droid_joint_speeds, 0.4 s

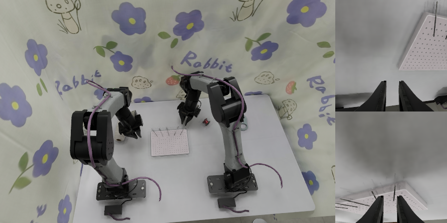R joints 19 127 89 -70 -21 46, 299 -62 40, -40 24 -89, -50 -86 -1, 13. L joints -6 95 59 -68 17 -17, 217 160 94, -25 -27 -93, 26 -94 21, 13. Camera -149 37 898, 52 -2 -86, -6 -100 -1

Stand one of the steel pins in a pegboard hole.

[0.00, 0.03, -0.04, 0.06, 0.00, 0.00, 0.86, 0.00, 0.00, 0.00, 0.00, 0.00, 0.00, 0.86]
